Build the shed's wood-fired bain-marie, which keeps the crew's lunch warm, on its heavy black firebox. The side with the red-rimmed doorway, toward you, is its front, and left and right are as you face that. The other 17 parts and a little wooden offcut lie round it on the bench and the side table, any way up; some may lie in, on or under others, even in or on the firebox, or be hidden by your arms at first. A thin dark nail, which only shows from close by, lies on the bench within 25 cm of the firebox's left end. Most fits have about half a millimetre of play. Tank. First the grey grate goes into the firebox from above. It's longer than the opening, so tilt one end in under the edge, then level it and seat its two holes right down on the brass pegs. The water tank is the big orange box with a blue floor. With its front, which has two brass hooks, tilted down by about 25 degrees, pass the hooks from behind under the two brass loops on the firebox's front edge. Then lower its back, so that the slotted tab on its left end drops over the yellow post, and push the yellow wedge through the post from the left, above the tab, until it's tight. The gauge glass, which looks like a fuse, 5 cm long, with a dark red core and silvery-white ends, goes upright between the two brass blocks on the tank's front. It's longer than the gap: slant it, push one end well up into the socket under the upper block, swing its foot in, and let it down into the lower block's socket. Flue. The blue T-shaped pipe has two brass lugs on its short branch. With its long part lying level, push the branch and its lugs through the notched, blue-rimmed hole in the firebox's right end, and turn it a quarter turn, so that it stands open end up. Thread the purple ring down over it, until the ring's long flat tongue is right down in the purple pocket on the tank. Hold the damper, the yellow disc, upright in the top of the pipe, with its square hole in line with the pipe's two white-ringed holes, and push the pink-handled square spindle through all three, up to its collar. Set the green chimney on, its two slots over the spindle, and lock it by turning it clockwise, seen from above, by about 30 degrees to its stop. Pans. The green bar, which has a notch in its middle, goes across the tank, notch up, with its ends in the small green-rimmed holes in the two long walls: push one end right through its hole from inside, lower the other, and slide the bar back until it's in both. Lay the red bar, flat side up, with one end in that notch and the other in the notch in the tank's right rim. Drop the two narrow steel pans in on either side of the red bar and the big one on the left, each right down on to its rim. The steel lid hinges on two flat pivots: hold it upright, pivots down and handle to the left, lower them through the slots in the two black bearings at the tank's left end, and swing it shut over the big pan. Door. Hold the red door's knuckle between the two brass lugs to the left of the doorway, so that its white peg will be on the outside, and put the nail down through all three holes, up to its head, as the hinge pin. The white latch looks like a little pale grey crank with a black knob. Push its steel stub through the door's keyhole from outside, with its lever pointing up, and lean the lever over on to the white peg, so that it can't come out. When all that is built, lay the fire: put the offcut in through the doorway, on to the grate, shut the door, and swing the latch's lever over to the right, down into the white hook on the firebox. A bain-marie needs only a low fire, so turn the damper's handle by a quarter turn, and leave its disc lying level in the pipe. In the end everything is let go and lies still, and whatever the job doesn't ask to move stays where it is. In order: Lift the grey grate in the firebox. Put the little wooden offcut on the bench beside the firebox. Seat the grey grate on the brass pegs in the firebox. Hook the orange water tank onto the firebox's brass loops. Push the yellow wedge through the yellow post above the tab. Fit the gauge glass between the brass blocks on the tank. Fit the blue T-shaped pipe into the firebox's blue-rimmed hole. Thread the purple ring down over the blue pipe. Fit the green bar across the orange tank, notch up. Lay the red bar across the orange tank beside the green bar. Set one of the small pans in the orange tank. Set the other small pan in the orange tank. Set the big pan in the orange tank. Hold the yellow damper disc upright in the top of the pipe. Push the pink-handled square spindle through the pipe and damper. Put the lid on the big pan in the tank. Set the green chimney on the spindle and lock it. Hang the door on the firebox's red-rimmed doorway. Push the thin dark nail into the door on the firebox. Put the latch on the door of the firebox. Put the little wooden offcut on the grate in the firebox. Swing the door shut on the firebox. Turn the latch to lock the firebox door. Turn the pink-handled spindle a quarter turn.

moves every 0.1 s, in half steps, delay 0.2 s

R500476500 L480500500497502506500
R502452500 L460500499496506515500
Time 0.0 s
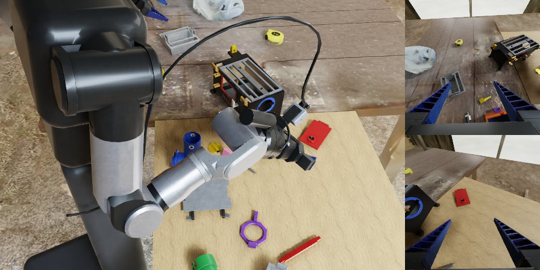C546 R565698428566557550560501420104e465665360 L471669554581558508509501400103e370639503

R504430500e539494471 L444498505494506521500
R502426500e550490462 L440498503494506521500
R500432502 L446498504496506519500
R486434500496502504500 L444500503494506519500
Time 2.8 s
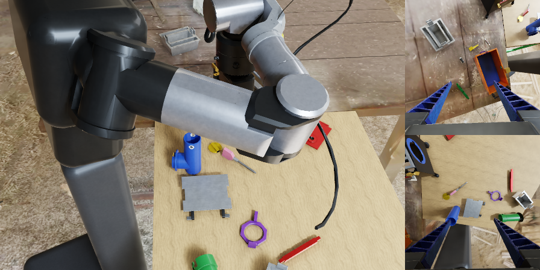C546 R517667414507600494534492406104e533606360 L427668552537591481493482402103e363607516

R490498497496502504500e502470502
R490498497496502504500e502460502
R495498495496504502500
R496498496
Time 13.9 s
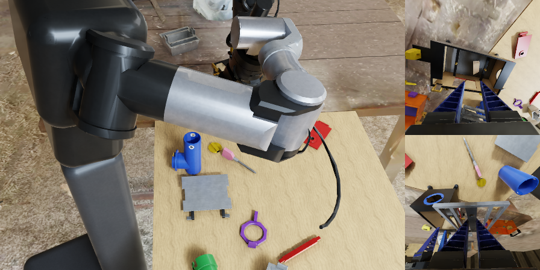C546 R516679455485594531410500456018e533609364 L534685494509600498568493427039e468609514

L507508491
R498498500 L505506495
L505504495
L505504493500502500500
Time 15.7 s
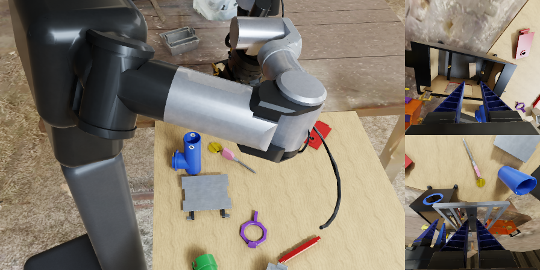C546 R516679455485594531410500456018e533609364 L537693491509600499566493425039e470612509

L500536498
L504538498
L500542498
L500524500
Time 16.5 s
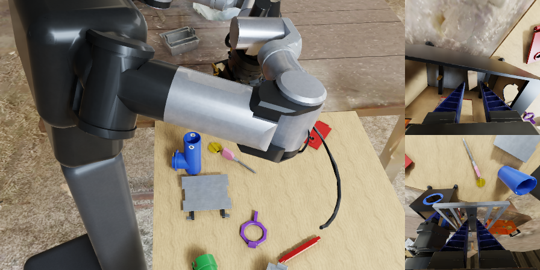C546 R516679455485594531410500456018e533609364 L538707491509600499565493424039e472619503

L500514500
L500512500
L498514498
L498514498
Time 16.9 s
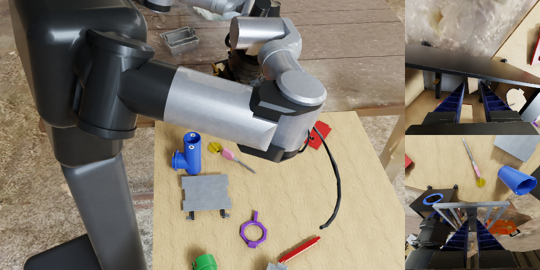C546 R516679455485594531410500456018e533609364 L538710491509600499565493424039e472621502

L498510498
L500506498
L502506498
L500506498
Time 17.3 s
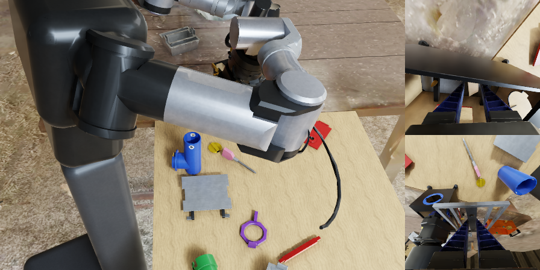C546 R516679455485594531410500456018e533609364 L538712491509600499565493424039e472621501

hold
hold
hold
L500502498500500500461
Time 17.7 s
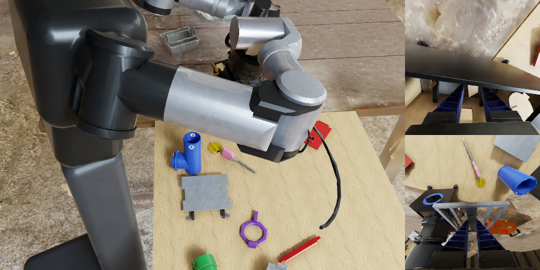C546 R516679455485594531410500456018e533609364 L538712491509600499565493424039e473622500

L500500500500500500462
L500500498498500500476
L500500498498500500476
L500500500500500500476
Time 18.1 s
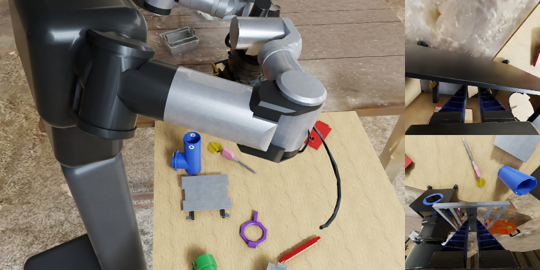C546 R516679455485594531410500456018e533609364 L538713491509600499565493424025e473622500

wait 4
L498476498
L498454498
L498424502
L498406498
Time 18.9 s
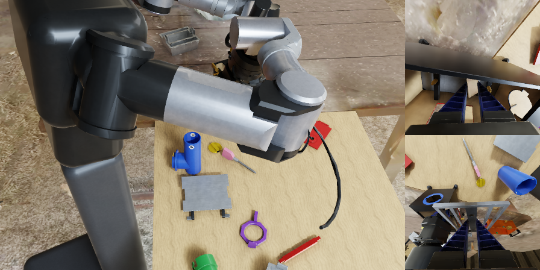C546 R516679455485594531410500456018e533609364 L537710491509600499565494424025e472620502

L496396500
L494394501
L483424524
L473456545500504500490
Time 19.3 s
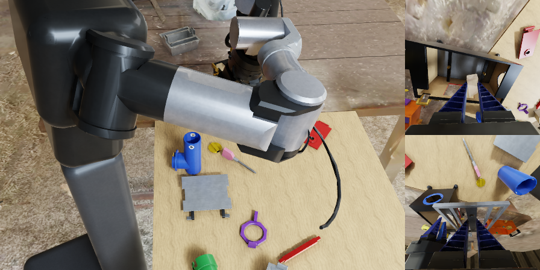C546 R516679455485594531410500456018e533609364 L535692491508600499565494424025e470613510

L466474552e466498538
L466486552e464504536
L464498555500504500490
L463502559
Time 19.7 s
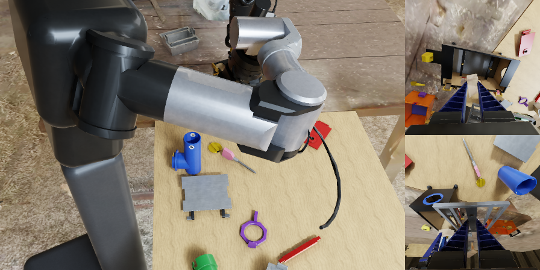C546 R516679455485594531410500456018e533609364 L530683500508600499564494423025e464608518

L464504557500504500490
L463508559
L462510557500504500490
L462514555500504502490
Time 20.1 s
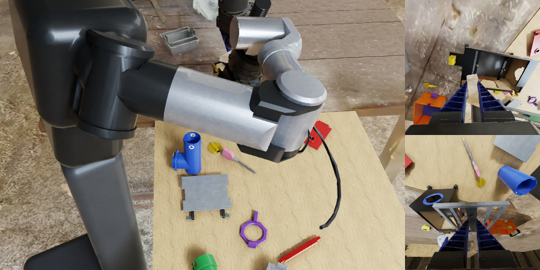C546 R516679455485594531410500456018e533609364 L522683512508600500562495421025e456608525

L462518555500504502490
L462522555502504500490
L462528551502506500490
L461534547500506502490
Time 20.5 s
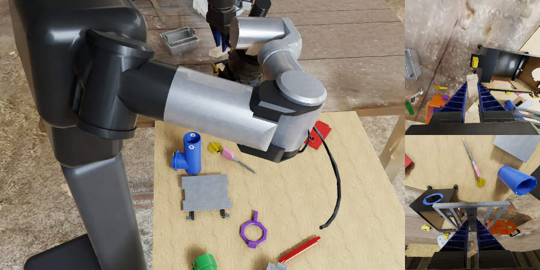C546 R516679455485594531410500456018e533609364 L515686523507600500559496419025e449608530

L461536547500506502490
L464546538502506502490
L467560526502506502490e480534500
L470562518502506504490e484538498
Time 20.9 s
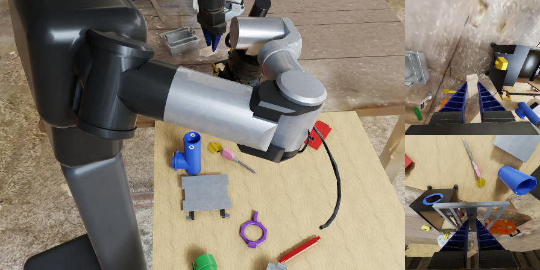C546 R516679455485594531410500456018e533609364 L507694534507600501555497416025e442611533

L484558502500504502490
L495552491500504500490
L495546489500504502490
L493538493502504502490
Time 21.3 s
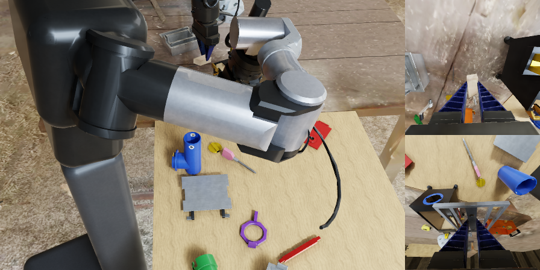C546 R516679455485594531410500456018e533609364 L503706536506600502551499414025e439617532

L498526496
L496522496
L500520498
L498520500
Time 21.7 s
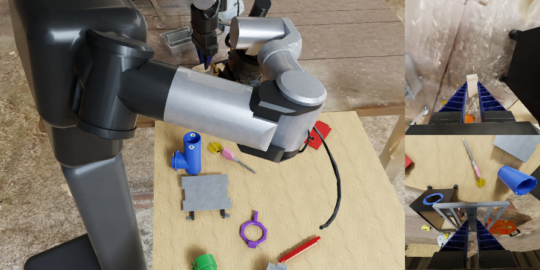C546 R516679455485594531410500456018e533609364 L502713534505600503549500413025e440620531

L498516500
L498512502
L498512502
L498512500
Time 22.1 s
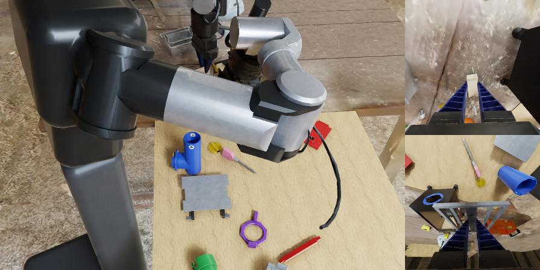C546 R516679455485594531410500456018e533609364 L502716534505600503549500413025e440622530

L498510500
L500504500
hold
hold
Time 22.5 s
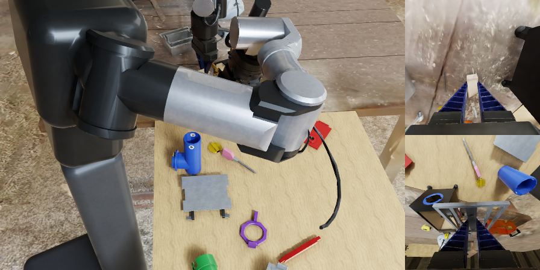C546 R516679455485594531410500456018e533609364 L502718534505600503549500413025e441623529

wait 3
L502504500496502500490
L502508498492504499490
L502506498492500499490
L502506500492500499490
L502508500492502499490
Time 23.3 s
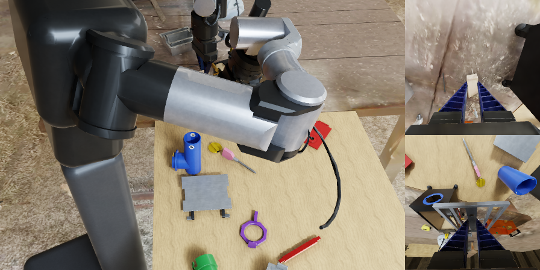C546 R516679455485594531410500456018e533609364 L502719534505600500547498412025e441624529

L500504502
L500504502
L500506502
L500500500
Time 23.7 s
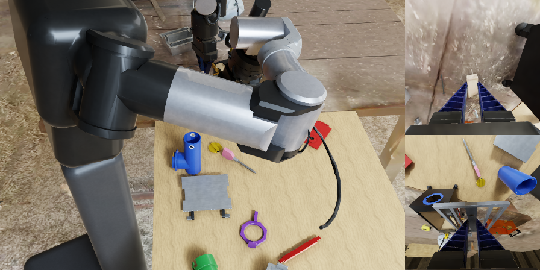C546 R516679455485594531410500456018e533609364 L502720534505600496547494412025e442624528

hold
hold
hold
hold
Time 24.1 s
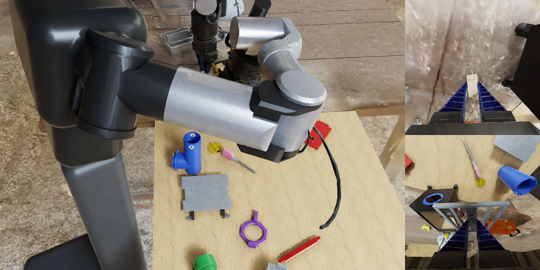C546 R516679455485594531410500456018e533609364 L502720534505600495547494412025e442625528

L500500500500500500518
L500500500500500500518
L500500500500500500514
hold
hold
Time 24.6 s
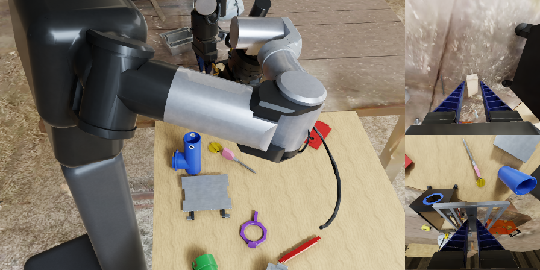C546 R516679455485594531410500456018e533609364 L502720534505600495547493412040e442625528

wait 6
R508498515496500500490 L500478502
R516498530494500499490 L498454502
R527496541494500497490 L504434500498496500500
R531498543494500497490 L509426493498494500500
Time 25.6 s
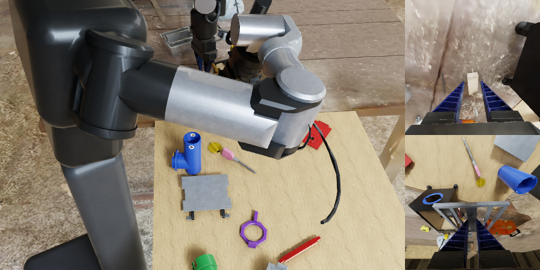C546 R516679457485594529410499456018e533609367 L501718534505600495547494412041e441623529

R527496539494502497490 L509436495498494498500
R531496543492502497490 L514444486496484500487
R537496554491500495490 L518446478494474503487
R534496548493502495490 L520454478494480501493
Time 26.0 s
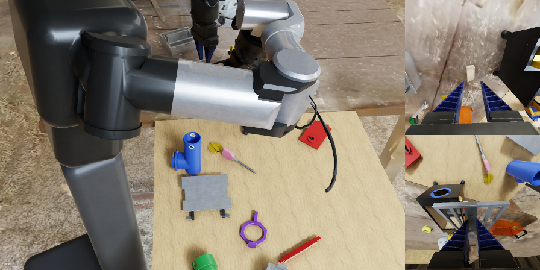C546 R521678465487596526410499456018e533608377 L502706533505600494550493414041e439618532

R532496547494502497490 L519452476494478503500
R539496554491500495490 L523444471492468503500
R526496535494502497490 L522460479496482500500
R521498524496504498490 L518466480496482502500
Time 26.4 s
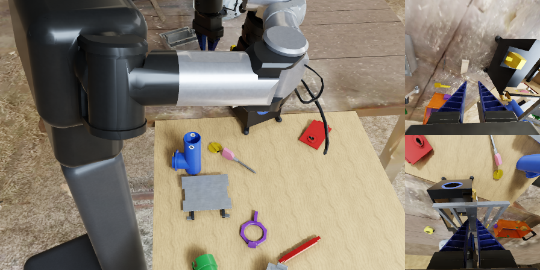C546 R528677476490598520411500455018e530606393 L505695528503599490569491428029e441614532

R523500525494502499490 L521456469492470503500e513496494
R514498520 L528448464490466501500e515494494
R511498505 L526452465490466503500
R506502497 L526458465490468503500
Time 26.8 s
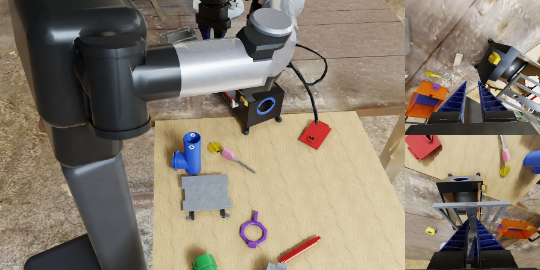C546 R531677482491598516411499455018e527605404 L508688524503599487580490440029e444612532

L528458464492466503500
L526462465493466505500
L526462465490468503500
L526466465490466503500
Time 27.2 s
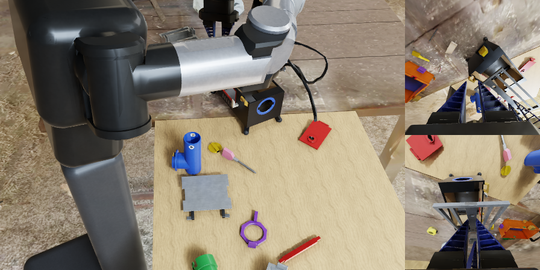C546 R533677483491598516410499456018e526604405 L513679516504598481594490467029e447610530

L526468465490466503500
L526470463490466503500
L524472465492466503500e508484497
L526476463492468503500e508484497
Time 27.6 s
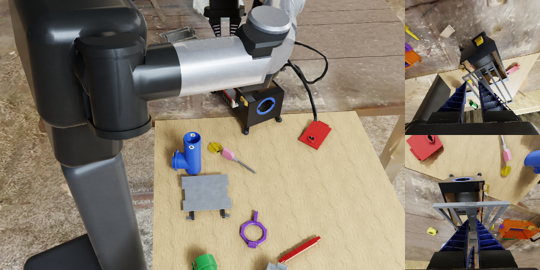C546 R533677483491598516410499456018e526604405 L518673509506597476600492494029e450609529

L523482469493468505500
L514490480494482503500
L512494480496484500500
L515494476494478503500
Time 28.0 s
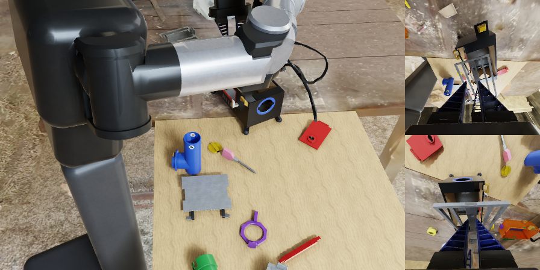C546 R533677483491598516410499456018e526604405 L523669502510596472598495518029e451607529

L515494476494482503500
L511496487496490500500
L509494489498492498500
L509494487498488500500
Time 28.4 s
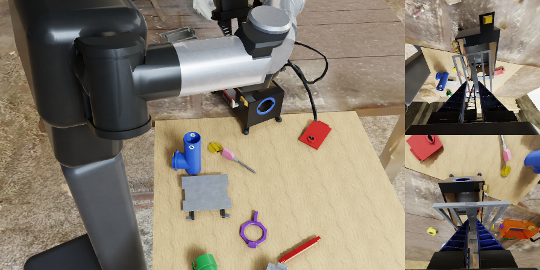C546 R533677483491598516410499456018e526604405 L525668499512595471595498531029e452608528

L507496489498490500500
L507498491498492500500
L507498491498492500500
L507498489496492500500
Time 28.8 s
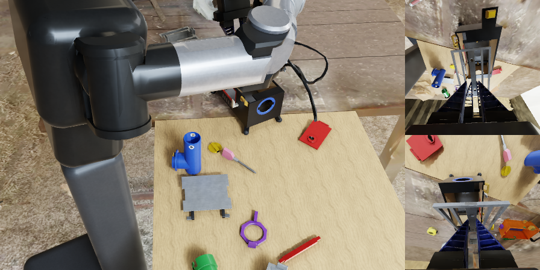C546 R533677483491598516410499456018e526604405 L527667496514594470592499539029e452608528

L505498489496492502500
L503498492
L502498496
hold
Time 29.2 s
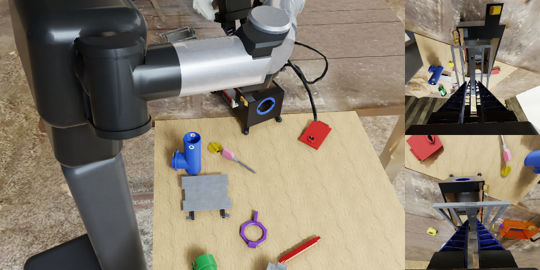C546 R533677483491598516410499456018e526604405 L527667495515594469590500544029e452608528

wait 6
L504516496
L507532491502500502500
L505542489
L503536492
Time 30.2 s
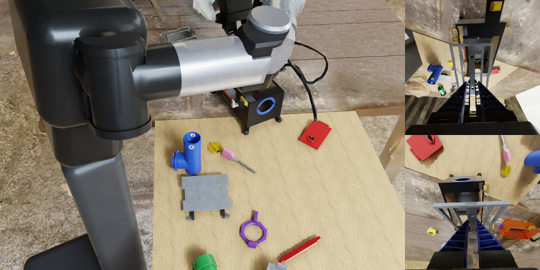C546 R533677483491598516410499456018e526604405 L528668494515594469590500544029e453609527

L502528496
L500522496
L500520496
L500520496
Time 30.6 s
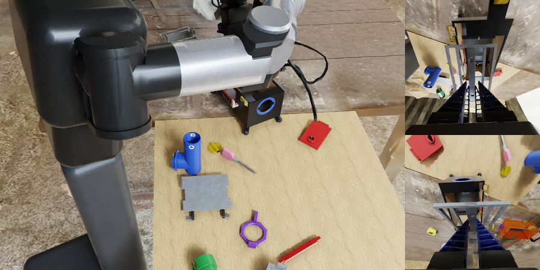C546 R533677483491598516410499456018e526604405 L529674492514594470590501544029e454611526

L500516498
L500514500
L500512498
L500514498
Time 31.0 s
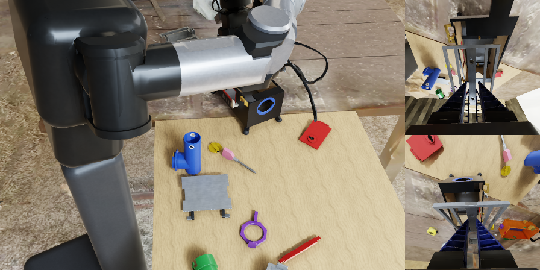C546 R533677483491598516410499456018e526604405 L530677491514594470590501544029e455613525

L500514498
L500510498
L498506500
L498504502
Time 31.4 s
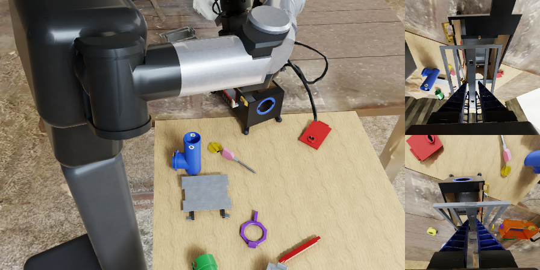C546 R533677483491598516410499456018e526604405 L530679490514594470590501544029e455613525

L498504502
L498504502
L498504502
L498504502
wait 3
L500500500502500500471
L500500500502500500471
